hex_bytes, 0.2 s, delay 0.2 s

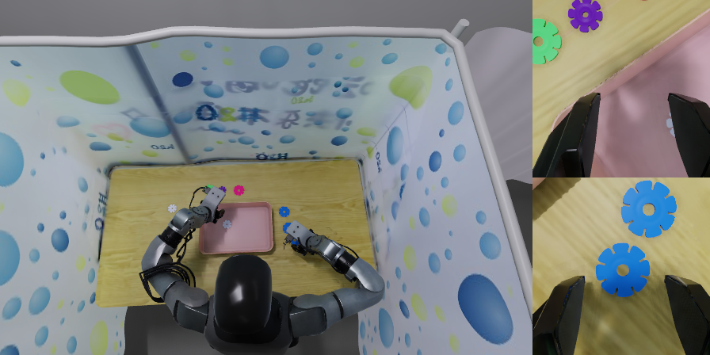R 132 1100 183, -32 91 26, 64 0 77, 50. L -155 1071 289, 26 87 41, 84 0 -55, 42. Camera 1134, 2 93 36, 100 -2 0

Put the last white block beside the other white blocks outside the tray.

8008008008008008006477EF83B7F37F27FB8237EA
